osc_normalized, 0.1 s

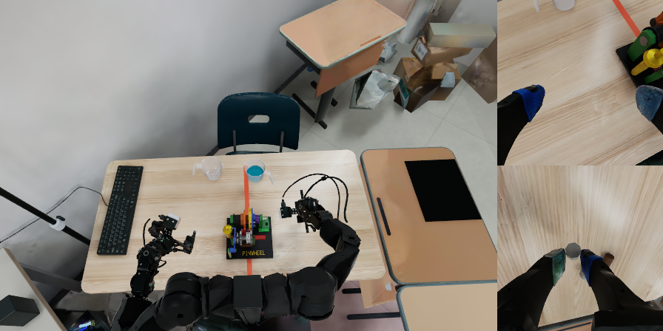R 352 -223 65, 24 -2 -97, 97 6 24, 15. L 265 233 199, 67 -32 -67, -43 -90 -1, 91. Camera -87 -10 1242, 50 0 -87, -3 -100 -2

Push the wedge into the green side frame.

[-0.014, 0.083, 0.017, 0.178, 0.013, -0.037, 1.00, 0.000, 0.000, 0.000, 0.000, 0.000, 0.000, -1.00]
